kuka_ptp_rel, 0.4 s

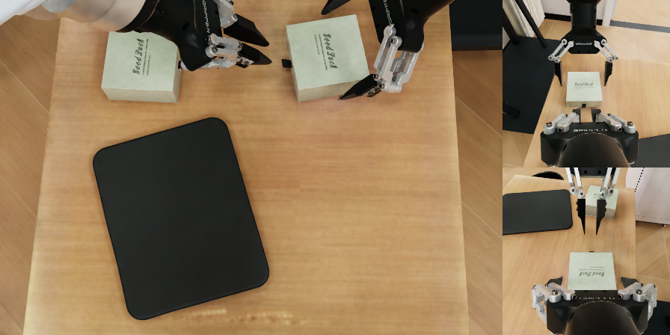R joints 30 73 -92 41 62 5 -73, 629 -41 490, -12 56 -82, 98 22 0, 102. L joints -52 -66 113 -72 -91 11 46, 611 34 534, 12 -58 -81, -98 -21 0, 20. Camera 303 2 1160, 28 6 -96, 6 -100 -4

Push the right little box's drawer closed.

R: PTP_REL {A1 2.67, A2 -1.25, A3 0.34, A4 -0.62, A5 0.39, A6 -0.27, A7 -3.59}
R: GRIP(101.8)
L: PTP_REL {A1 -3.34, A2 2.30, A3 -3.30, A4 -0.06, A5 2.21, A6 4.36, A7 3.75}
L: GRIP(20.1)
